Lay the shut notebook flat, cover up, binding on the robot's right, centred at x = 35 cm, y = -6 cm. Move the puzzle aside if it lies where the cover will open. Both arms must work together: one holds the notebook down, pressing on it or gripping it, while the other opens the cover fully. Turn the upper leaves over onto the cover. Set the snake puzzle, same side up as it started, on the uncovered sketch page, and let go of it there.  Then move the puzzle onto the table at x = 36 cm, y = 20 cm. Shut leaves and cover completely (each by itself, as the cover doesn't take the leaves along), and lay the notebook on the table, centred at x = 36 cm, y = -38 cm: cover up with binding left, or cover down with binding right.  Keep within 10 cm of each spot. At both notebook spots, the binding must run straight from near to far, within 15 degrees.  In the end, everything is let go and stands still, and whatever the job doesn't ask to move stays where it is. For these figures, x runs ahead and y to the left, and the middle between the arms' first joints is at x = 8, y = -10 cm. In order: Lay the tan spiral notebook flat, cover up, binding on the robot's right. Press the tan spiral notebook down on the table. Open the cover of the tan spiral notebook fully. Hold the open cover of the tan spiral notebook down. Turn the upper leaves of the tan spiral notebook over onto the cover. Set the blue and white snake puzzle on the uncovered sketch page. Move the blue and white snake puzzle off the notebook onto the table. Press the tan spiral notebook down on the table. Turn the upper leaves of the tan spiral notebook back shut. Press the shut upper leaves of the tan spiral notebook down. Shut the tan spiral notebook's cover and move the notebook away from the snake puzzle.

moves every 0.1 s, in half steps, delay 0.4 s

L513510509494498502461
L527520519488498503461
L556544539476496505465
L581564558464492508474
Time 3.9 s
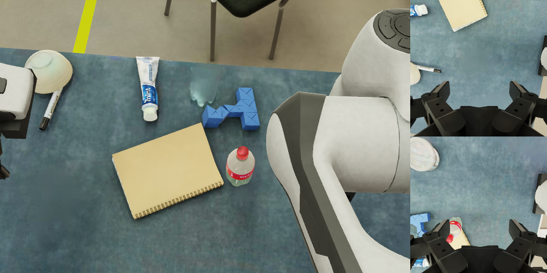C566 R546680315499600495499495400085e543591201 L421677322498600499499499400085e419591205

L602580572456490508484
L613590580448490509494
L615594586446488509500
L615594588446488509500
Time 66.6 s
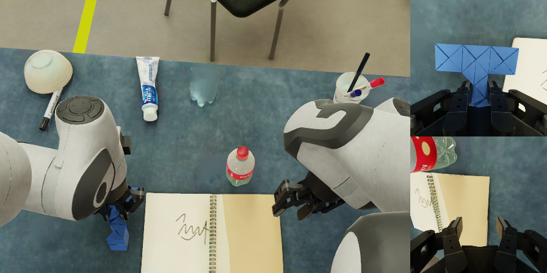C566 R539736312459589479591542499050e547586256 L448740312501598478600500506019e426586259

L352496506
L390514502
L424532504
L464540504
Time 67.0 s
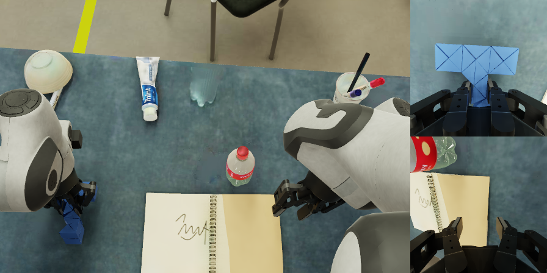C566 R539736312459589479591542499050e547586256 L424740315501598479600500506019e421586258

L488544503
L498540504
L500534504
L498522506
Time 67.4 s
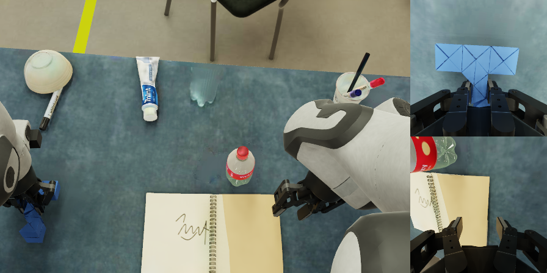C566 R539736312459589479591542499050e547586256 L409742315500598479600501505020e416586261

L496512506
L496506506
L496502504
L496500502502500500540
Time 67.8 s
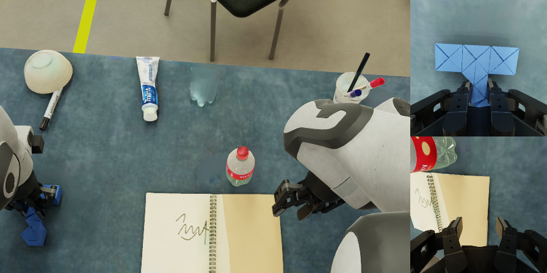C566 R539736312459589479591542499050e547586256 L409748314501598479600500503020e414588267

L496498502502500500540
L496498502500500500540
L496498500500500500531
L496480500500500500522
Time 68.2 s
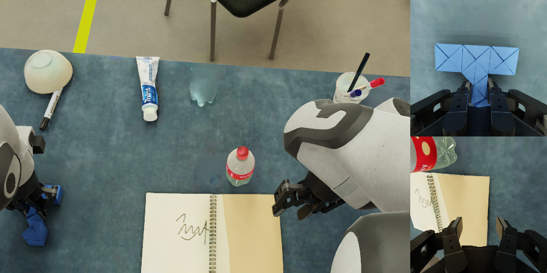C566 R539736312459589479591542499050e547586256 L409748315501598479600500503020e413589268

L496460500500500500513
L504422498
L512384495
L551390489501502486460
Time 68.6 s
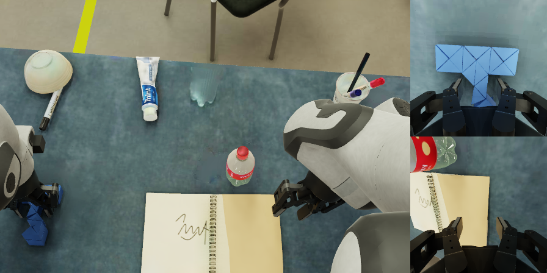C566 R539736312459589479591542499050e547586256 L409748315501598479600500503056e413588267

L589408483503504474460
L625448475504506462460
L644480466504508458460
L650502462501508454463
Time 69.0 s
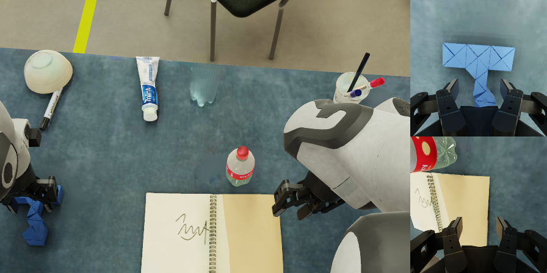C566 R539736312459589479591542499050e547586256 L410739317502598478600499505057e417586260

L652510462501508454472
L650512468501508454482
L651514472501508452491
R494516500 L649518474501508452500
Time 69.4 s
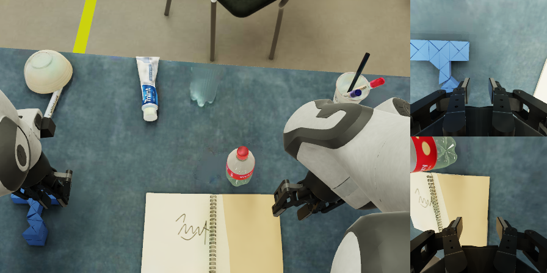C566 R539736312459589479591542499050e547586256 L429733315520596480598480504018e422584252

R486532499 L647518480501506452500
R482542499 L628524489500506458500
R484550499 L608530496500506462499
R492550500 L584540501500504466499
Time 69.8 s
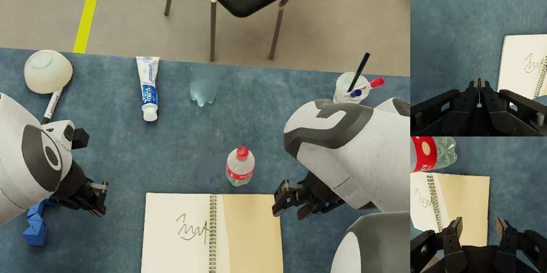C566 R539736312459589479591542499050e547586257 L451735311540589480591459501002e424585255

R496546504 L568550504502502470499
R498542506504496498500 L548550505501500476499
R496538508506496498500 L536546506501500484499
R500530508506496498500 L524530507503500490499
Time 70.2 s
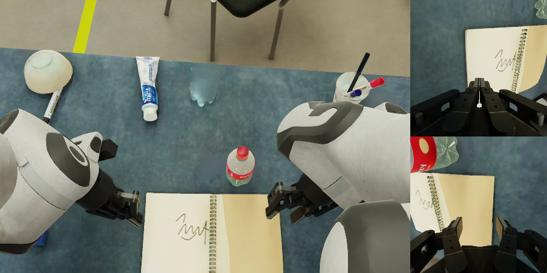C566 R535740311457588479590543496050e545587260 L467739309555581478583444500002e425588264

R502524508504496498500 L517516511506500492499
R504518508504496498500 L513506511506500494499
R506514508504496498500 L511500509506500496499
R504512506506496498500 L509498510506500496499
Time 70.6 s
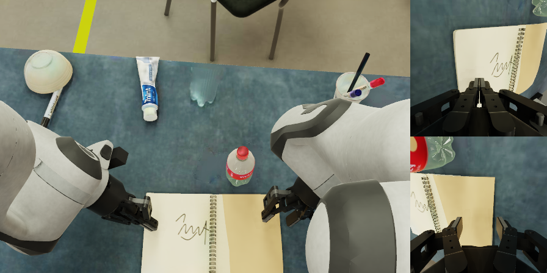C566 R534744311457588479590543496050e544589265 L472746308561576476578438501002e426592274

R504512506506496498500 L506498508506500496499
R504512504504496498500 L506498506506500496499
R504512504504496498500 L506498506506500496499
R504512504504496498500 L506498506506500496499
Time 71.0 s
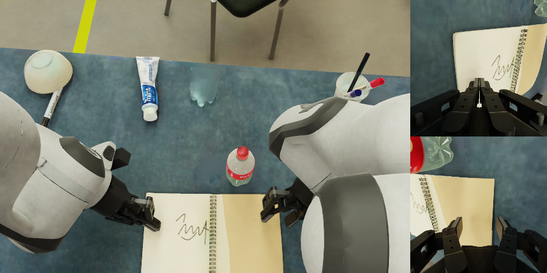C566 R534745312457588478590543496050e543589266 L472747309561575476578437501002e426593277

R504512504504496498500 L506498506506500496499
R504512504504496498500 L506498506506500496499
R504512504504496498500 L506498506506498496499
R504512504 L504498504
R504510504 L504500502
R504506502
R504502504
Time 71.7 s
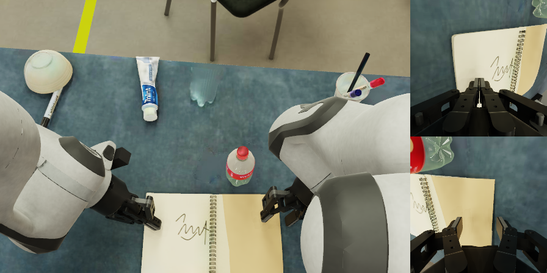C566 R534745312457588479590543498050e543590266 L473747309562575478577436499002e426593277

R504500502
hold
hold
hold
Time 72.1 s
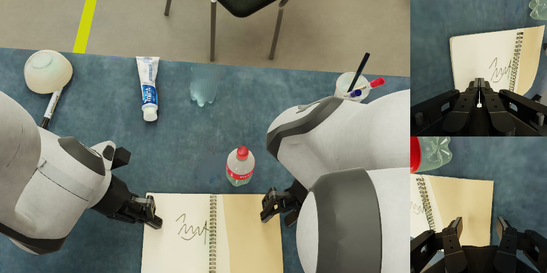C566 R534746312458588479591543499050e543590267 L473746309563575479576436499002e426593277

hold
R498500502 L498506498
R494500500 L498514498
R488500501 L500520498
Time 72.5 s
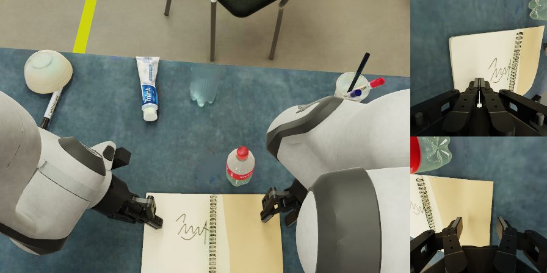C566 R534746312458588479591542499050e543590268 L473746310563575479576435499002e425593277

R486500501 L500522500
R484500499 L502524502
R484500499 L502526502
R486500499 L502526502
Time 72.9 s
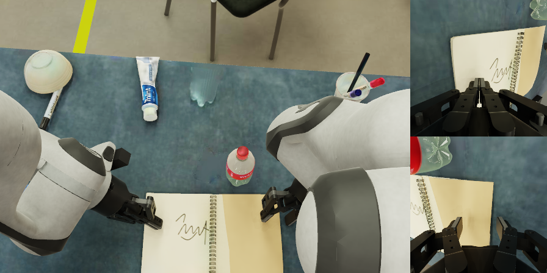C566 R534746312458588479590543499050e543590268 L473748309563575479577436499002e425593278

R490500499 L502524502
R492490496500502506500 L502524502
R494478496501502512500 L502524502
R492466494501502520490 L502524502
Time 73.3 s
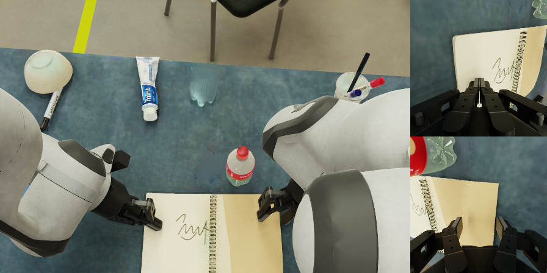C566 R532746312458588479590543499050e542590268 L473748309563575480576435499002e425594279

R490454493500502528490 L502524502
R481436491498502536482 L502524502
R467424492498500544490 L502524502
R457420490500500534482 L502524502
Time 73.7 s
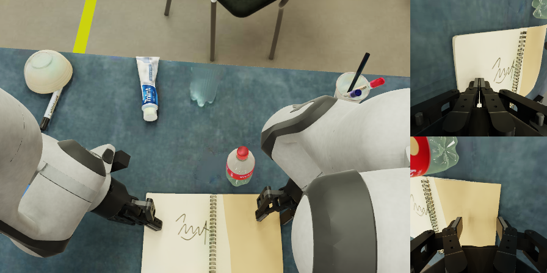C566 R532746313457588480590544500047e543590267 L473748309563575480576435498002e425594279

R452422493499500524490 L502524502
R458430492501500512492 L502524502
R465440490500500506500 L502524502
R473454485 L502524502
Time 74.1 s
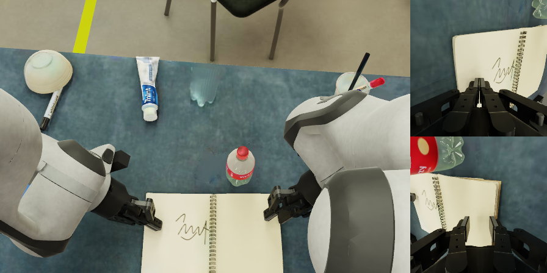C566 R532740312445581480583556499028e545589265 L473748309563575480576435498002e425594279

R477460481 L502524502
R479464479 L502524502
R481466477494502498500 L502524502
R479466477494502496500 L502524502
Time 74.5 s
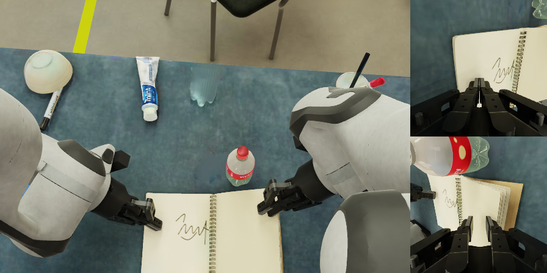C566 R527734314441579482580560501020e546587260 L473748309563575480576435498002e425594279

R479464479494500496500 L502524502
R483468479496500496500 L502524502
R487472481 L502524502
R491478480 L502524502
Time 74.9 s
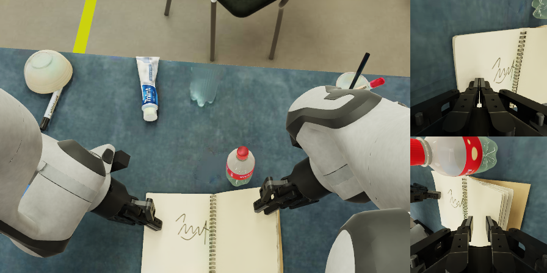C566 R526731314441579482580560500020e546586257 L473748309563575480576435498002e425594279

R495482480 L502524502
R497484480 L502524502
R497486480 L502524502
R497486480 L502524502
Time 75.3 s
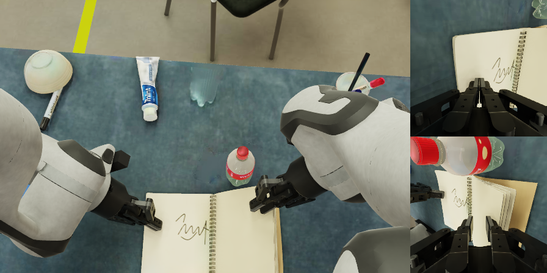C566 R524729314442579481580559500020e547586254 L473748309563575480576435498002e425594279

R497486482 L502524502
R497486482 L502524502
R497486482 L502524502
R497486482 L502524502
R497486482 L502524502
R497486484 L502524502
R497488488 L502524502
R498490492 L502524502
R500494496 L502524502
